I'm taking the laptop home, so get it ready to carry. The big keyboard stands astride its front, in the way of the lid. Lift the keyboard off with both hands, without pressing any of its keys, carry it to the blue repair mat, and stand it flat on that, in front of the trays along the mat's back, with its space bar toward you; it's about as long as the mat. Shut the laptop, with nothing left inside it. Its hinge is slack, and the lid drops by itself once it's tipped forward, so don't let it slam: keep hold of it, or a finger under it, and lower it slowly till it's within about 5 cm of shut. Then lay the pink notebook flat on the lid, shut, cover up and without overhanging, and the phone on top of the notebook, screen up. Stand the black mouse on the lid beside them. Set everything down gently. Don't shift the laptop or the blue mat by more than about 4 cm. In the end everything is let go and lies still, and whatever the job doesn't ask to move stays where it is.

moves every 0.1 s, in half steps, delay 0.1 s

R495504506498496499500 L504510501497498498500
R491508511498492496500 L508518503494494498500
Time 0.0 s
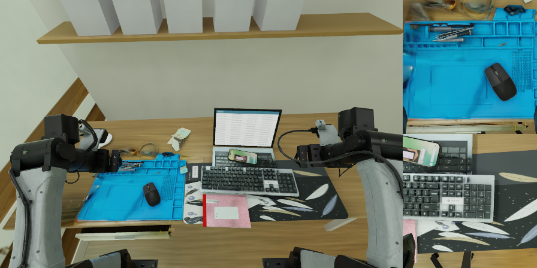C549 R585629328502589545600500496098 L413628332499588548600501500098

R481518524496486492500 L515542504487486494500
R470528535495478491500 L523560510483482492500
R463536547494470488500 L527576514477474490500
R463540553494466485500 L526580518476468489500
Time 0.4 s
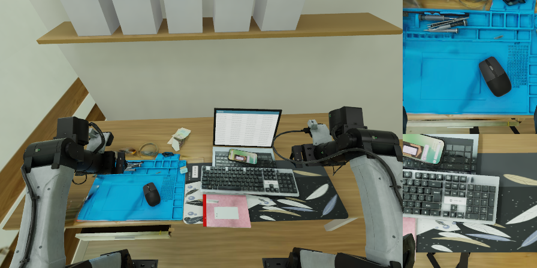C549 R581633332500591542600498505098 L417637331501592539600497505098

R468532546497470485500 L521564519481470492500
R465534551498466483500 L524560519479466494500
R461536556496464482500 L528556517477464494500
R468530546497470485500 L523544513481470495500
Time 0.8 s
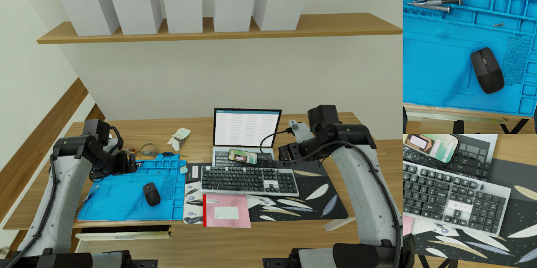C549 R574639339499592538597491522098 L422647334501596527598494518098

R466534550496468486500 L523548510478468495500
R463532553497464485500 L522550507475466496500
R468522544500468487500 L519542505478472498500
R465522551500466487500 L520554503476472499500
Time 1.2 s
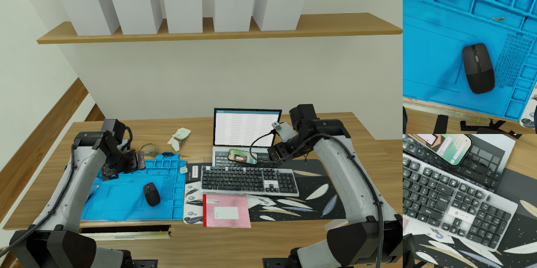C549 R568647345499595532591488538098 L427655336501599515595494532098

R463520553501464488500 L520562501477472500500
R466514547501468488500 L517558498482476501500
R460522550499464489500 L516572500482480501500
R459524552499462489500 L514576501484480500500
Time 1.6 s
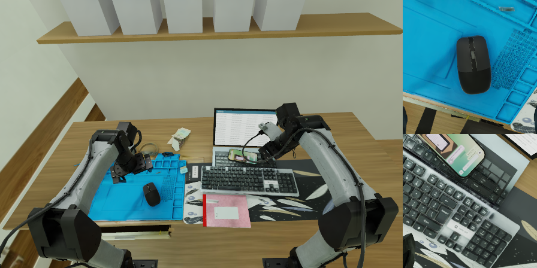C549 R563652351499595530584485552098 L430664336501600505591497542098

R466518547500466490500 L513566503489484501500
R459526549499462489500 L512560504489486501500
R456530552499458489500 L511550506492488501500
R462520544500466490500 L508536503494492501500
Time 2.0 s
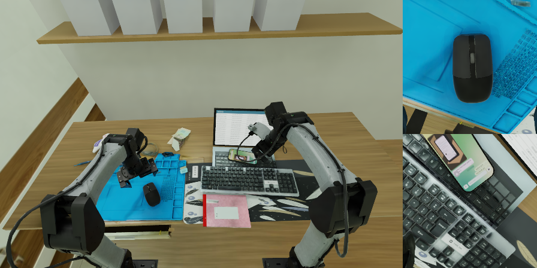C549 R558657359498596528573482566098 L431673337500600500588500548098

R461528546497462490500 L505524497494494501500
R457530548496460489500 L504510495
R463520540498466493500 L502506494
R464528533493466492500 L502506491
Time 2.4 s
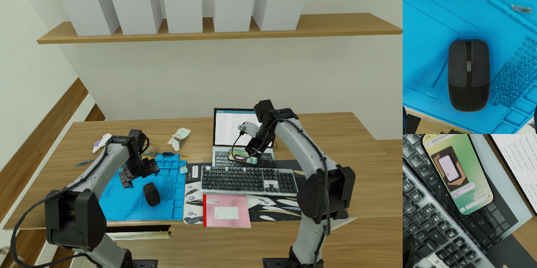C549 R552662367498596527559480578098 L432676338500600501586499550098

R467526525493466492500 L503506490
R465522531495466493500 L502506491
R472522516494474495500 L502506491
R475520509492476497500 L499506492
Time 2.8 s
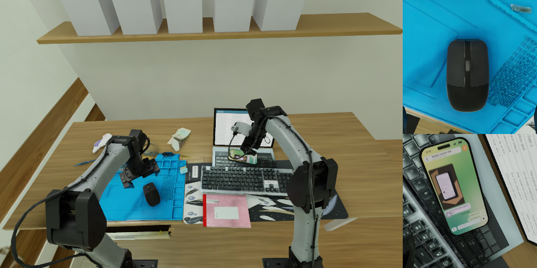C549 R548666373498597525548479585098 L432676338500600500586500551098

R478516505492480497500 L499502492
R478512508494480498500 L499500494
R478516505492482497500 L500500497
R479516501491484498500 L500500497
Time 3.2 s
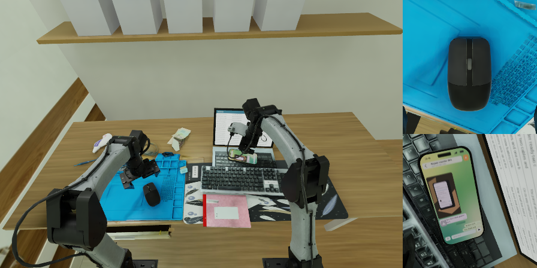C549 R546667375498597524541479589098 L432677337500600499586501551098

R483512499493486499500
R484512498493488499500
R484512498493486499500
R482514501493486499500
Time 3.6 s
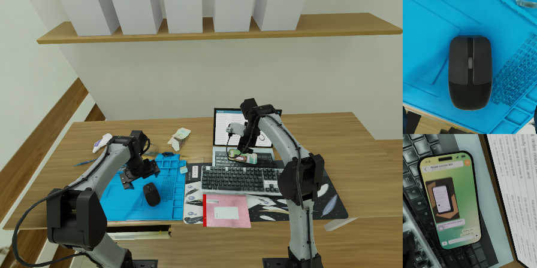C549 R545668377498597523537479591098 L432677337500600498586501551098

R484514498493488499500
R486512492493492499500
R489508489494494501500
R490504490494496501500
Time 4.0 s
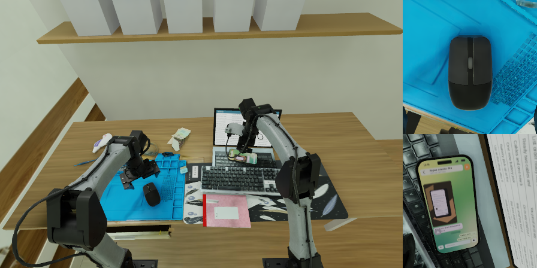C549 R544670377498597523534479592098 L432677337500600498586501551098

R490504490494496501500
R492506491494496501500
R492504494496496502500
R494504495
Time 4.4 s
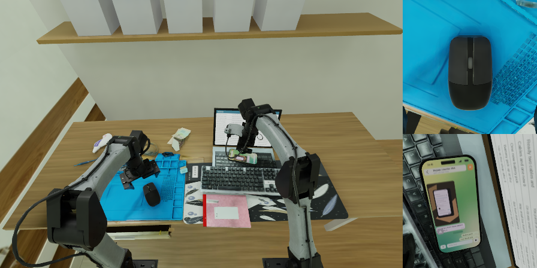C549 R544670376498598521533480592098 L432677337500600498586501551098

R494504498
R496502499
hold
hold
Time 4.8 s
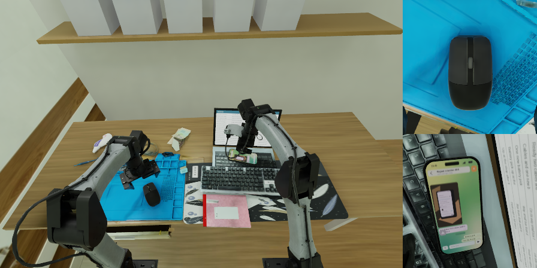C549 R543670376497598520532482593098 L432677337500600498586501551098

hold
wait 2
R503506500498500499500 L501508498
R503514500494500498500 L502516497
R507534498488498496500 L506532492
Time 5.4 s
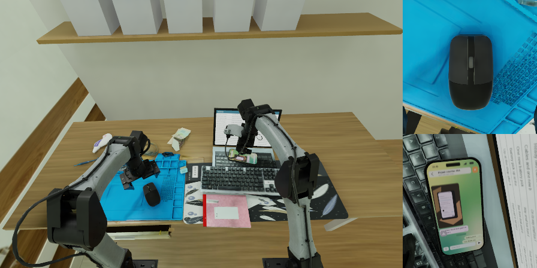C549 R543670376497598520532482593098 L432678336500600496586502550098

R512550494482498494500 L508544496506502499500
R517570488475498493500 L510556497507502501500
R520574488475498493500 L509556505511500499500
R517556488479498494500 L508538516514500498500
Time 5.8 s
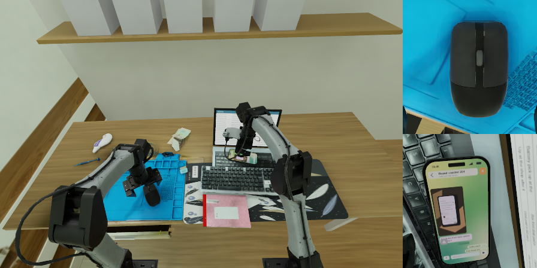C549 R543680376499599511530490595098 L433688331499600492587505549098

R519546489484500495500 L505530522514498498500
R518536494487500497500 L505526527514498498500
R518534494490502497500 L504530521511498499500
R519530495490502497500 L503526515508500499500
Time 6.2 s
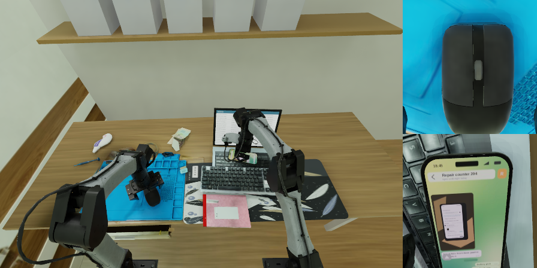C549 R543687375501600504528496596098 L434693332500600496587502549098

R518528494490502497500 L503524515506500499500
R517526495491502498500 L503524515
R517522495492502497500 L502524514
R517520495494502498500 L501526511
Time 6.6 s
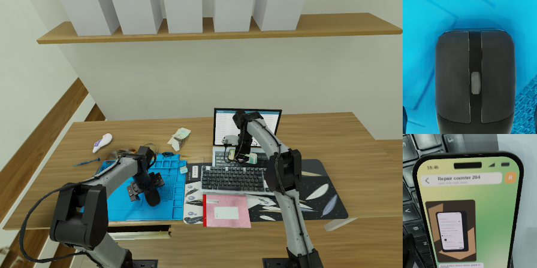C549 R544690375501600501528499596098 L434696332500600497587502549098

R517516495494502498500 L501520511
R515518497494502498500 L500518510
R515522497494504498500 L500518510
R515518497494504498500 L501516508
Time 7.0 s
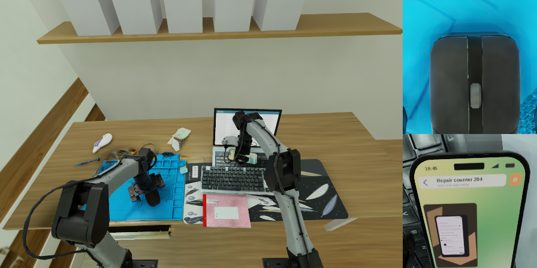C549 R544692375502600499528500596098 L434699333500600497587501549098

R515510497 L501512508
R514506498 L501508508
R514504498 L501506508
R514504498 L499506507
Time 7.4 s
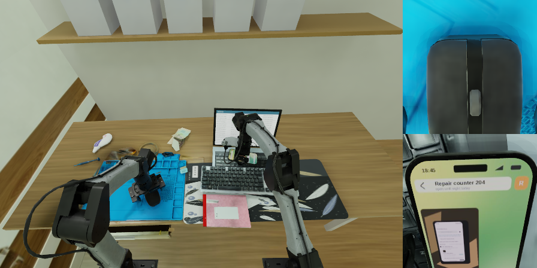C549 R544693375502600499528501596098 L434699333500600498587501549098

R515504497 L501506506
R514504498 L501504506
R510504497 L499502504
R505502497
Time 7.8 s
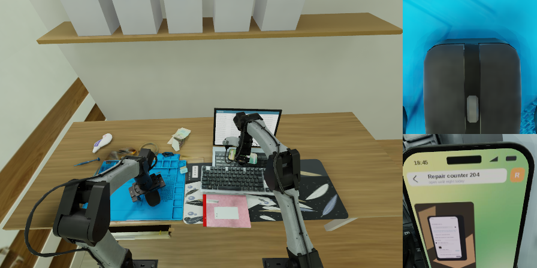C549 R546693375502600498529502596098 L434700333500600498587501549098

R501500496
hold
hold
hold
R500500497500500500466 L500500500500500500460
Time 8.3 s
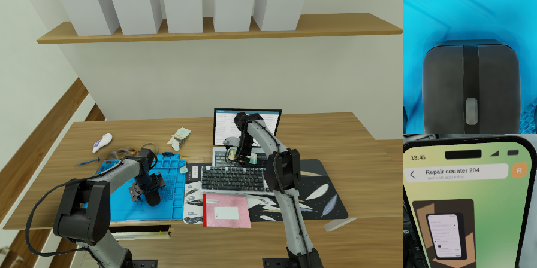C549 R546694375502600497529502596098 L434700333500600498587501549098

R501500498500500500466 L500500500502500501460
R498500499500500500481 L500500500502500501471
R500500497500500500491 L500500500500500500491
R500500497500500500491 L500500500500500500492
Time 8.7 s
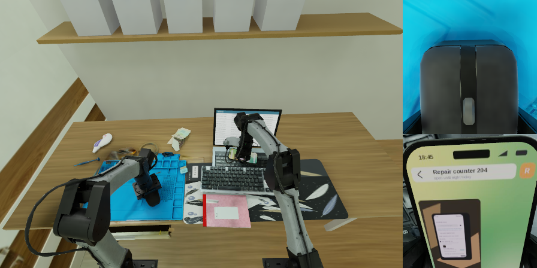C549 R546694375502600497529502596074 L434700334500600498587501549060

R500500497500500500491 L500500500500500500492
hold
hold
R500492497 L500492500
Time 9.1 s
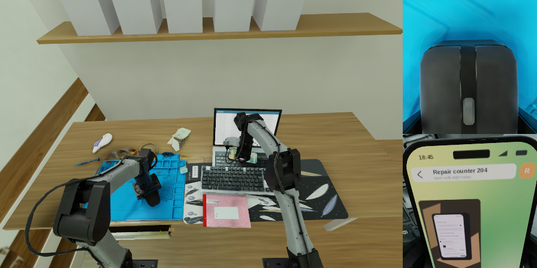C549 R546694375502600498529501596074 L434700334500600498587501549060

R500486497502500501490 L500486500
R501468498504500501490 L498470499
R501452498 L497452500
R514430498509500502490 L484434500502498501490
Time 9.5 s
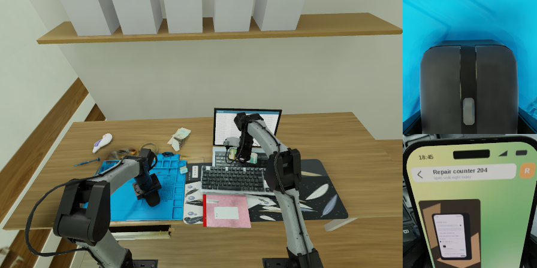C549 R546693374502600497529502596074 L434699333500600497587502549060

R527408498513500503490 L471422505504496501490
R548400500518502504490 L448426502504494501490
R570392499520504503490 L427436499504492501490
R567404499518502504490 L431452494502494501490
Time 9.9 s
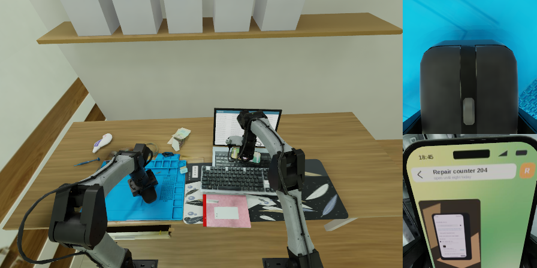C549 R551686372502600498532501595074 L428691334500600498584501554060

R572420499516500502490 L428462494502496501490
R572438496512498501490 L424466499503498502490
R579444491510498500490 L413466503506496502490
R557448499512498501490 L438468504506500502490
